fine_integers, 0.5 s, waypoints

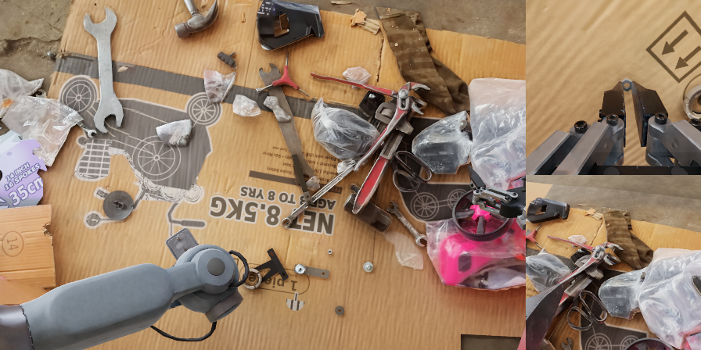R 418 -322 250, 78 22 -58, 26 -96 -2, 101. L 193 139 30, -1 4 -100, 63 -78 -3, 8. Camera 126 42 1218, 24 2 -97, 6 -100 0
41818,-32200,25004,-26568,-3416,-13583,10140,19307,13893,3015,-29261,-10386,-59,828

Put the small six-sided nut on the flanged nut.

41818,-32200,25004,-26567,-3416,-13583,10140,22252,3120,7483,-29861,-8935,-125,0
